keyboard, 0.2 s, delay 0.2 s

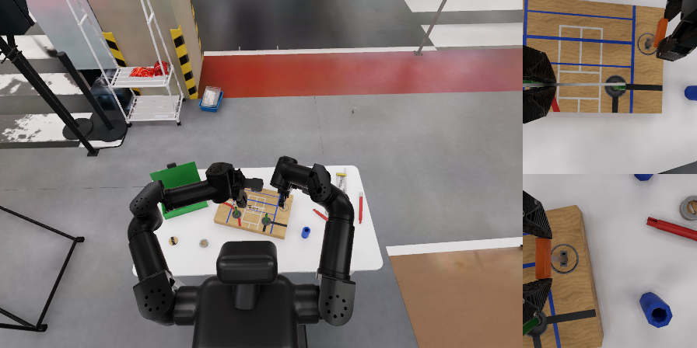R 111 1214 628, 2 100 -1, -41 -1 -91, 50. L -85 1142 574, 20 98 -2, -20 2 -98, 3. Camera 1327, 0 84 55, 100 1 0

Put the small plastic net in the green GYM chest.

R> f2 x42 L> a27 r1 w4 i2 q2 x3
